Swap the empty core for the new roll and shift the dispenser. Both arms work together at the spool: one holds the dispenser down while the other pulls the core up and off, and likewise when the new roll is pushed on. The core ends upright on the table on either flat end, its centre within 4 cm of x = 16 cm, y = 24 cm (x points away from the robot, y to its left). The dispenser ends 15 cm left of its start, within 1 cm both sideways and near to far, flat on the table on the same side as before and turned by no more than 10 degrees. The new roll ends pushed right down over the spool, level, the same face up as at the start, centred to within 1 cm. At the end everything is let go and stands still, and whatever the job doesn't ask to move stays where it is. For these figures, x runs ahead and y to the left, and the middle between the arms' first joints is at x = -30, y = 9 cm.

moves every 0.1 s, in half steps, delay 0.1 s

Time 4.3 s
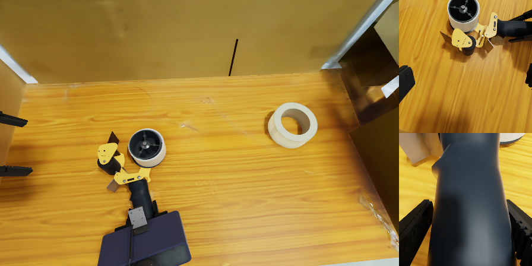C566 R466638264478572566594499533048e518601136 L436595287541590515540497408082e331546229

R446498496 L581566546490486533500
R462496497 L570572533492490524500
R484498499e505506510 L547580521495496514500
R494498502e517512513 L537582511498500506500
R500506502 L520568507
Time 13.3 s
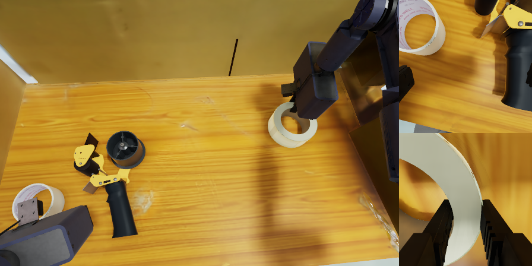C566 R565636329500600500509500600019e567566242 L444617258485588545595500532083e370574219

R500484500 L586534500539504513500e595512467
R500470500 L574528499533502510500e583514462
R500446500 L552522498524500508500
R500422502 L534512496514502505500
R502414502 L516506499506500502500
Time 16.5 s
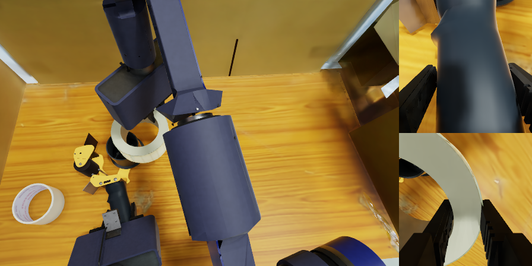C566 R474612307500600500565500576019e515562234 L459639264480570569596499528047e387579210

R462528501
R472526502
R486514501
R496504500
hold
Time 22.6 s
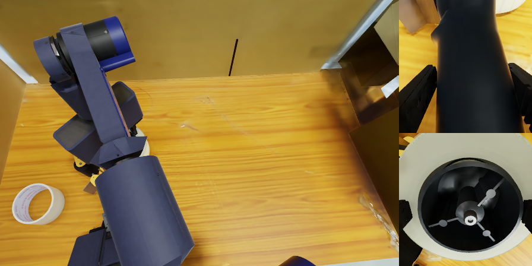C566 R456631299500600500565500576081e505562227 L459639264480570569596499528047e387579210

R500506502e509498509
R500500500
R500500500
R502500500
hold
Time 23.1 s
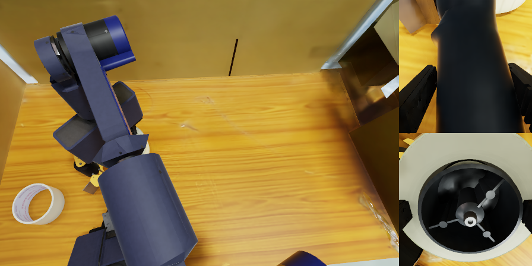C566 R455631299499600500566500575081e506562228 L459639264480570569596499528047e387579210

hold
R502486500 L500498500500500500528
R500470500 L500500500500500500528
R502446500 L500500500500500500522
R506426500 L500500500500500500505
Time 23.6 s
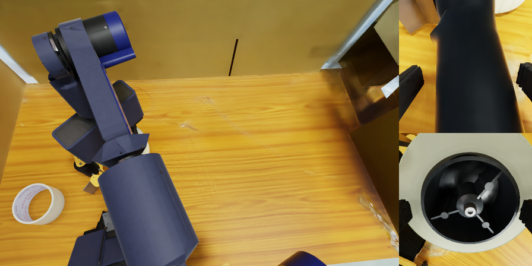C566 R457626299500600500566500575081e507563228 L459639264481570569596499528074e387579210

R526432500 L500484496
R546442497 L500470494
R563462494 L503446490
R573474495 L505424486
R558486496 L498422476
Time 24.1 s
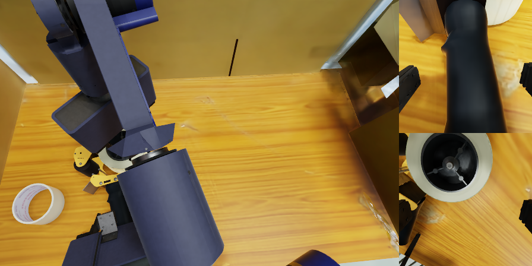C566 R469612298500600500566500575081e511566228 L460628262481570569596499528074e386578212

R538492497 L490428465e494502500
R518496499 L488452469e492510495
R504500500 L490474475
L493490487
L498498498
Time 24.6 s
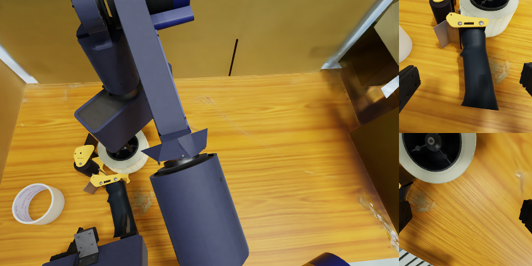C566 R474611298500600500566500575081e515570228 L458617255481570569596499528074e386577212

hold
hold
hold
hold
hold
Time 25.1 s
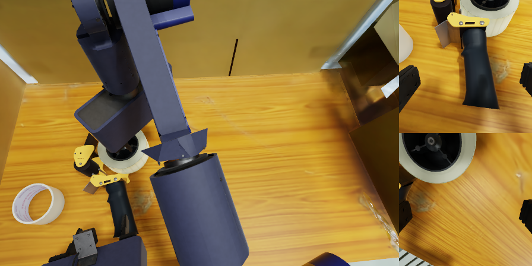C566 R474611298500600500566500575081e515570228 L458617255481570569596499528074e386577212

hold
hold
hold
hold
hold
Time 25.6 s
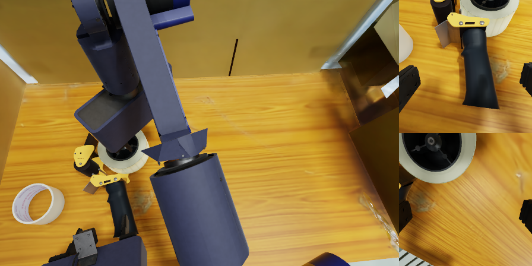C566 R474611298500600500566500575081e515570228 L458617255481570569596499528074e386577212

hold
hold
hold
hold
hold
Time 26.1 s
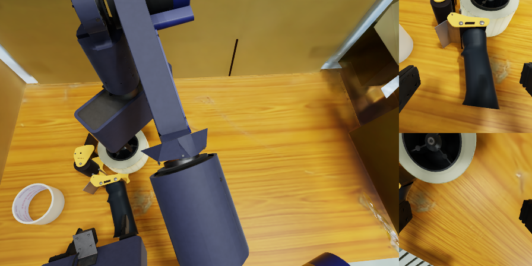C566 R474611298500600500566500575081e515570228 L458617255481570569596499528074e386577212

done
